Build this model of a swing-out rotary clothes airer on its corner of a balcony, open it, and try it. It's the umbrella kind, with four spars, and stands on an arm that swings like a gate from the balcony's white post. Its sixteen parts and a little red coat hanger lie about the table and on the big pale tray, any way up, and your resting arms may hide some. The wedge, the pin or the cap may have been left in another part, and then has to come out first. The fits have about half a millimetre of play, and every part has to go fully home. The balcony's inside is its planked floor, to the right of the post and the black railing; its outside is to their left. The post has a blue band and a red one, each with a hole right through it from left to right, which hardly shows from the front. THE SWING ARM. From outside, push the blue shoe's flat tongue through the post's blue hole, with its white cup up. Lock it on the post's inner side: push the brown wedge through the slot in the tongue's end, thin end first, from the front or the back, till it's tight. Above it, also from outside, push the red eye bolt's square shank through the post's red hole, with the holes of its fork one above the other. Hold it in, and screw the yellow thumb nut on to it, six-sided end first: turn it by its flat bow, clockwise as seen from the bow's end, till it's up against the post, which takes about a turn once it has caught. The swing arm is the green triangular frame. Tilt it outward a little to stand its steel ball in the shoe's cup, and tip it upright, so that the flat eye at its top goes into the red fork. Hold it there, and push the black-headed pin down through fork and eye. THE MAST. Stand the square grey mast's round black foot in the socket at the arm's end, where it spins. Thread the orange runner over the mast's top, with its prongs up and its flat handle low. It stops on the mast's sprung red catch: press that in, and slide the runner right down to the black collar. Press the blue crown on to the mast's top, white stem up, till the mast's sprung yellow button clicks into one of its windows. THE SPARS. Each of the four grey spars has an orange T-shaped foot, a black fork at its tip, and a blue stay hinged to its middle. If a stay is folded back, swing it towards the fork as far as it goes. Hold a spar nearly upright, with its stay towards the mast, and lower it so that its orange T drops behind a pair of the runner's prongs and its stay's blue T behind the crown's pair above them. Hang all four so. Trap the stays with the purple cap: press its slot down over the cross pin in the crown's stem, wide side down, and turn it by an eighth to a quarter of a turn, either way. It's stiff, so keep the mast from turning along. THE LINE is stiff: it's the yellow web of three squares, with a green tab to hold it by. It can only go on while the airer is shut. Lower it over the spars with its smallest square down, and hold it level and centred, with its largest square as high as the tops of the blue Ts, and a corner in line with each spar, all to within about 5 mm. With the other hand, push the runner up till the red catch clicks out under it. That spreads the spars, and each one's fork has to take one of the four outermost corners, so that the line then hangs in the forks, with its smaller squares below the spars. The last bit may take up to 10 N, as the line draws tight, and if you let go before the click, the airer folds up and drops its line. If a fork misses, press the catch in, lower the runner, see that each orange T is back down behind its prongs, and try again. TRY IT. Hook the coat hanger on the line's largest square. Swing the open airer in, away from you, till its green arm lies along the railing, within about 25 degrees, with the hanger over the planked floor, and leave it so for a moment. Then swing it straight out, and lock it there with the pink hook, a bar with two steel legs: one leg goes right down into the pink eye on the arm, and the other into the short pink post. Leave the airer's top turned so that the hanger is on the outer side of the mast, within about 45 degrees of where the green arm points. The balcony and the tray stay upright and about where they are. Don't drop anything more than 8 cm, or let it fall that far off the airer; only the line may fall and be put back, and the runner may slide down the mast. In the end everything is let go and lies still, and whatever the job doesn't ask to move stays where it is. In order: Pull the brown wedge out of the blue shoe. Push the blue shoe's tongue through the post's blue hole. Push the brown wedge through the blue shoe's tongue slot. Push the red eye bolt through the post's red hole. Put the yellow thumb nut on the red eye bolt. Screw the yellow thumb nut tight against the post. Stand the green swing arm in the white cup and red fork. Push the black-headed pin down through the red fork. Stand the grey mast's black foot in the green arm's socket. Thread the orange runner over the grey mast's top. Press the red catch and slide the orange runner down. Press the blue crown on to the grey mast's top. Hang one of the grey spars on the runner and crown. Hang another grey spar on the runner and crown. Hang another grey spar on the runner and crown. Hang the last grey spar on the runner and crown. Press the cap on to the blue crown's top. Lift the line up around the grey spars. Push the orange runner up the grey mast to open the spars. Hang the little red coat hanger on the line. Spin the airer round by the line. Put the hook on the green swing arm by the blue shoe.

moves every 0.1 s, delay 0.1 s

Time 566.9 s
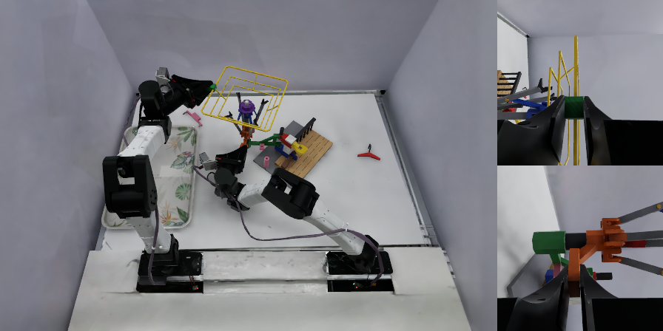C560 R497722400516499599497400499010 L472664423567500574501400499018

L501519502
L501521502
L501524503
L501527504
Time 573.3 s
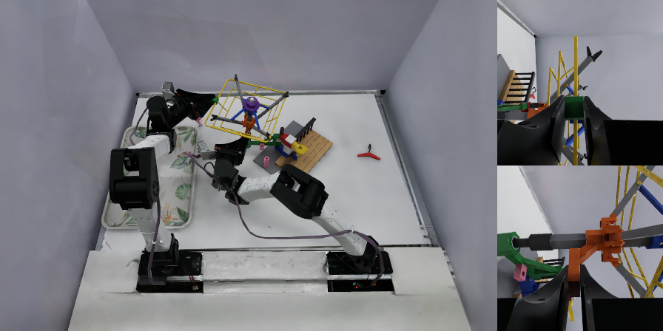C560 R498706399520497598503400496010 L473678423567500574500400499018

R497505502496499495491 L503509504
R497507502497499496491 L503506503
R498508502498499497491 L502503502
R499509501 L502501502
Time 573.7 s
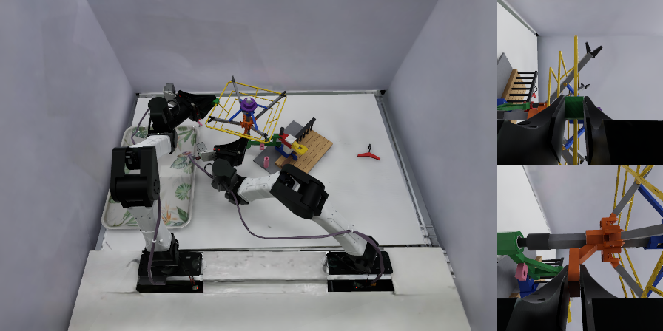C560 R498707400519498598499400499010 L473681424567501574500400501018

R499511501 L501501502
R499514501 L501501502
R499516501
R500516501 L501499501
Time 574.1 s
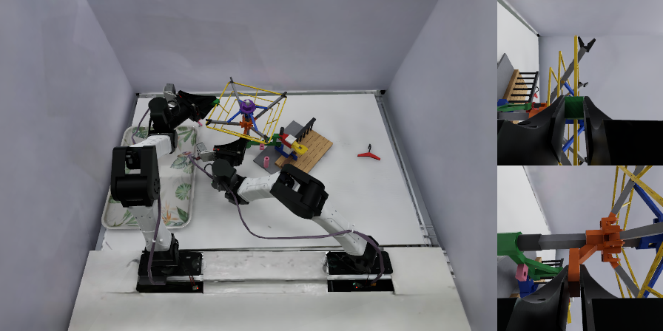C560 R498707400519498598498400499010 L473681424567501574501400501018

R500516501 L501498501
R500516501 L501498501
R499516501 L501498501
R500516501 L500498501
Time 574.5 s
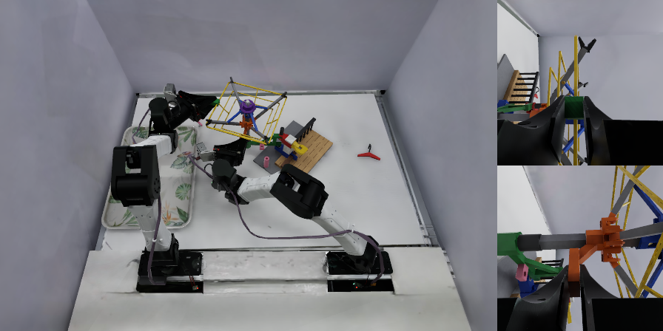C560 R498707400519498598499400498010 L474682424567500574501400500018

R500515501 L500498501
R500513500 L500497500
R500510500 L500497500
R500506500 L500497500
